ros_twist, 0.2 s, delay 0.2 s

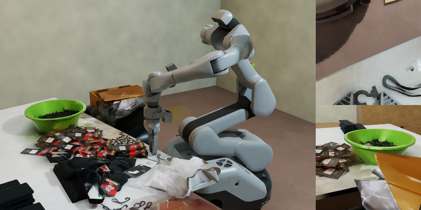R 345 -256 170, 94 1 -35, 1 -100 1, 119. L 497 230 15, 0 0 -100, 1 100 0, 29. Camera 1026 1745 842, -32 -88 -34, -94 34 0

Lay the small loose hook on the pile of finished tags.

right_twist: {linear: {x: 0.000, y: 0.000, z: 0.000}, angular: {x: 0.00, y: 0.00, z: 0.00}}
right_gripper: {position: 0.119}
left_twist: {linear: {x: 0.000, y: 0.003, z: 0.046}, angular: {x: 0.00, y: 0.00, z: 0.00}}
left_gripper: {position: 0.026}
